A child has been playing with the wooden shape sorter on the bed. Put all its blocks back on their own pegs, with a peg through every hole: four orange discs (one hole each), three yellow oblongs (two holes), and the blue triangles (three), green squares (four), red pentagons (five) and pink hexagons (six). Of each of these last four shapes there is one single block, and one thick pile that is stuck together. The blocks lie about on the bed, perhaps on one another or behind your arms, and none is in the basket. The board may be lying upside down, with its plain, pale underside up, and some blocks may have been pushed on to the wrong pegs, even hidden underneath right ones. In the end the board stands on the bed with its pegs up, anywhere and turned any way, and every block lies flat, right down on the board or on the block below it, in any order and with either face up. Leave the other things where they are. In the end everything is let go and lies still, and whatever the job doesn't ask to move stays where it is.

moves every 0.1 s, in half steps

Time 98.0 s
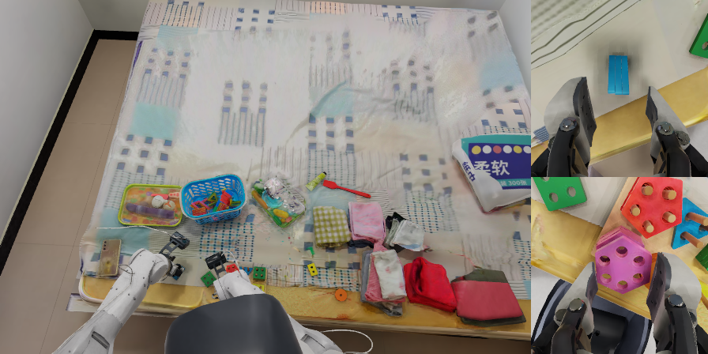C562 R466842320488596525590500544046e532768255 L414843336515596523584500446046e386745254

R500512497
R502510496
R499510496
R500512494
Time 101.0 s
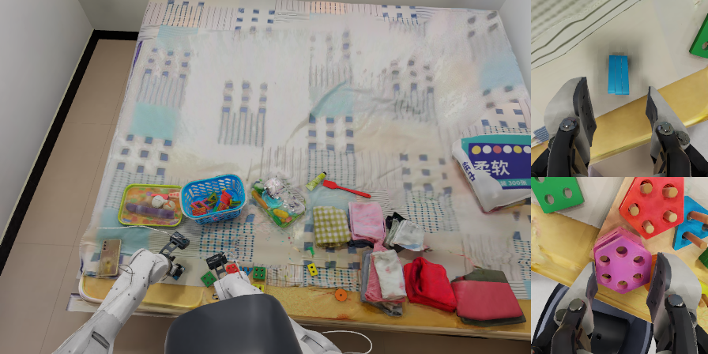C562 R466844320488596525590500543046e532768254 L414843336515596523584500446046e386745254

R503508500
R500508500
R500510500
R497506500
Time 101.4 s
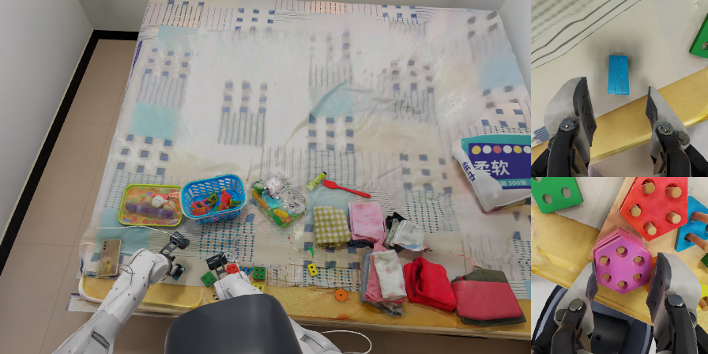C562 R466845320488596525590500543046e532768255 L414843336515596523584500446046e386745254

hold
hold
hold
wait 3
R500500500501500502514 L502514499
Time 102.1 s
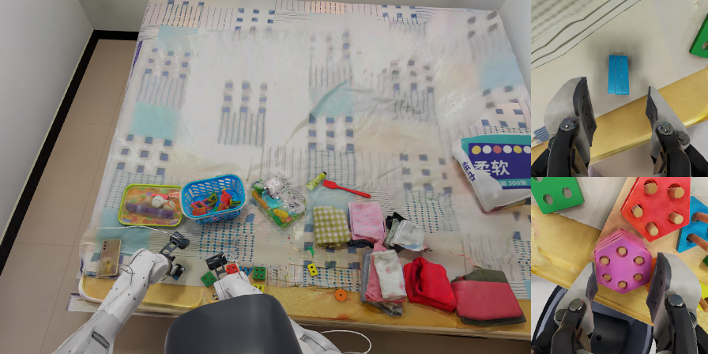C562 R465846320488596525590500543047e531768255 L414843336515596524584500446046e386745254

R500500500501500502511 L502528496498504501500
R502500499500500500507 L502540496
R503502497 L500546500
R506478498 L509524492
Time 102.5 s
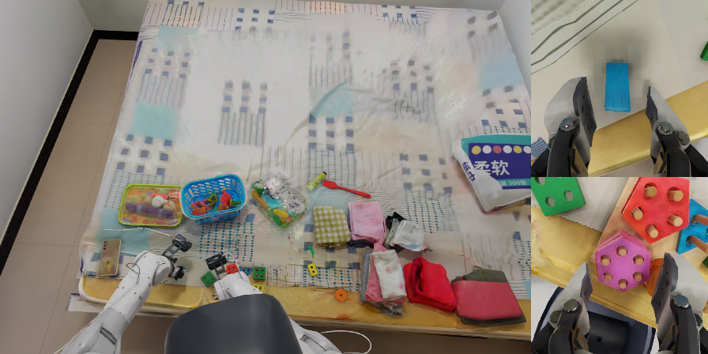C562 R465845320487596526590501543056e532768255 L415850335515596523583500444046e390747256

R506454498 L517500486
R522456505502500499494 L521488485
R542472506500500500494 L517488483
R583496514500504500488 L520490483
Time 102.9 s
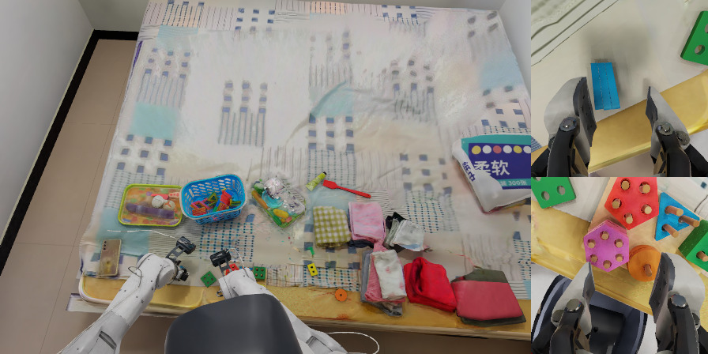C562 R472838322487596526591501542050e538769254 L419848333515596523583500444046e389747254

R610508519500506500489 L521492482
R633510524500506497492 L523498481
R637504526499506498500 L521502482
R640508526500508500500 L512504487500500500515
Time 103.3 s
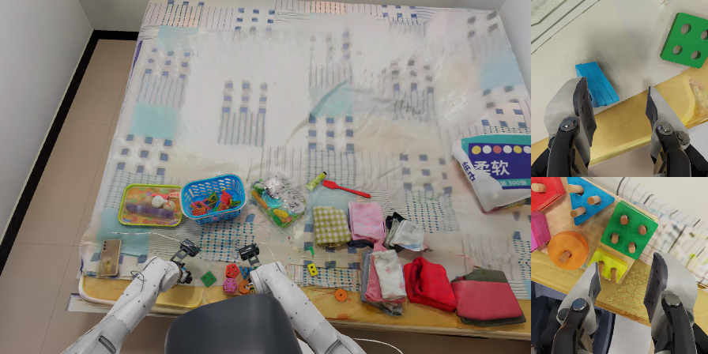C562 R497839327488596526592501539040e554770251 L423848330515596523583500444049e389748252

R640512526502508499500 L506502492500500500515
R640520523500508497500 L502502496500498500509
R640524526499508498500
R637528523499506498500 L499502496
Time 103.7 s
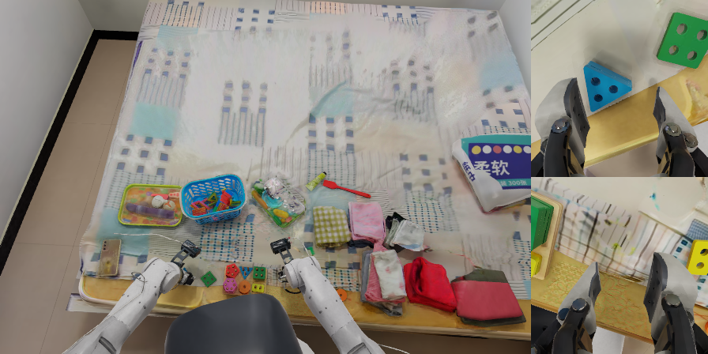C562 R524843333489596526594501534040e567768249 L424848330515596523583500445061e389748252

R636528522500506497500
R609524515497506497500
R586520512497506497500
R549522508
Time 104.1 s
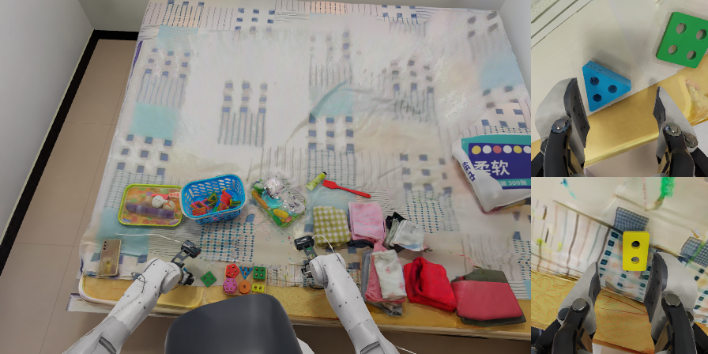C562 R542847336491596526595500531040e574765248 L424848329515596523583500445061e389748251

R527526504
R510518499
R502506499
hold
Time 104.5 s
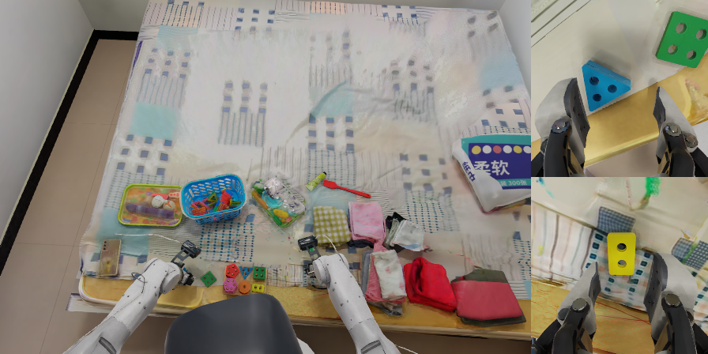C562 R546850337492596526595500530040e574765249 L424848329515596523583500445061e389748251

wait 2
R497518500 L486514502500496500500
R497536500 L470528502500492500500
R502540496 L479538502
R502534496 L496542501
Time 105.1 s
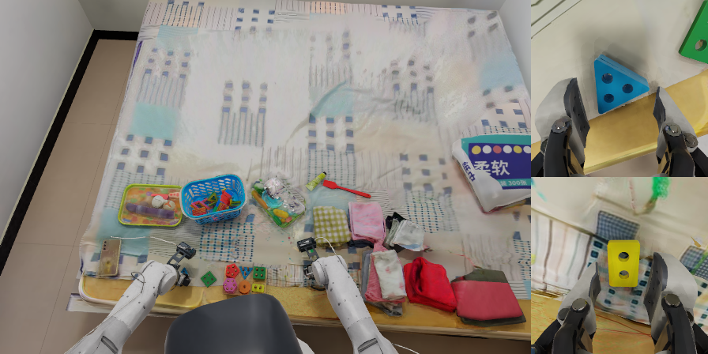C562 R546856337491596526595500531040e573766250 L419854329514596524586500448061e390749252

R502518499500500500494 L505524503500502500494
R502506499500498500494 L503508500500502500494
R500502500500498500488 L504498505500500500488
R503502500500500500488 L503498503500500500488
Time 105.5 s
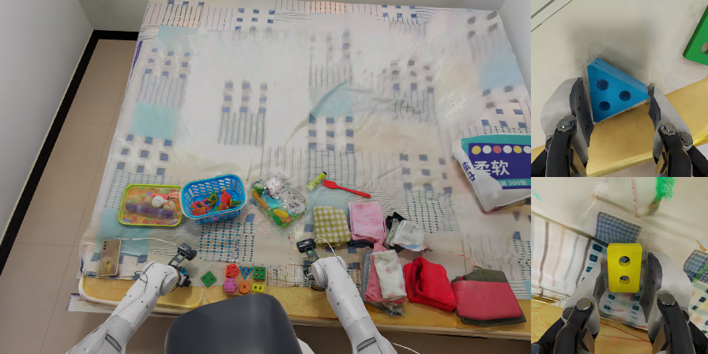C562 R545857337491596526595500531029e572766251 L419856329514596523585500448051e392749253

R503502500500500500488 L504498505502500499488
R502500499500500500488 L504498505502502499488
R502500499499500498494 L503498503500502500494
R502500499499500498494 L503500503500500500494
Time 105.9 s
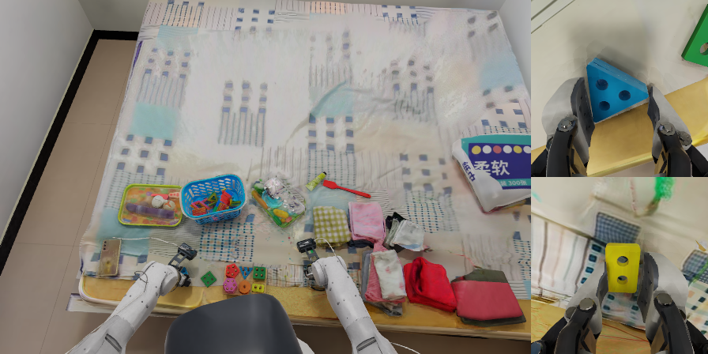C562 R546857337491596526595500531026e572766251 L419856329514596523585500448050e392749253

R502500499500500500494 L507476505500500500494
R502502499500500500504 L511450504500500500504
L536446506502518499500
L561456504502536499500
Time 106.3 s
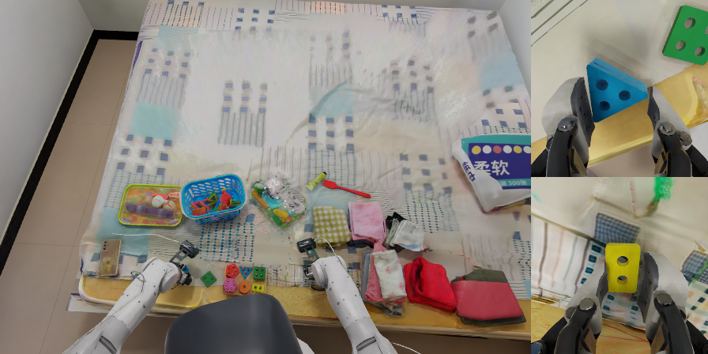C562 R546857337491596526595500531026e572766251 L422849329515596522583500445050e389748252

L595460507502552499500
L611458511502560499500
L625456512502564499500
L625456512502564499500
